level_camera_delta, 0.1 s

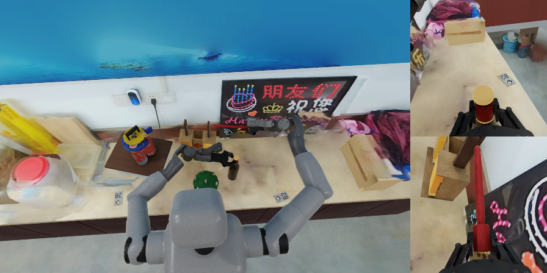R 208 973 703, -68 61 41, 7 -50 86, 24. L 144 1024 521, 98 22 -3, -3 0 -100, 26. Camera 1249, -2 83 55, 100 2 0

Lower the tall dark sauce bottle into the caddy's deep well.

R500500500500500500476 L499478501500499499474
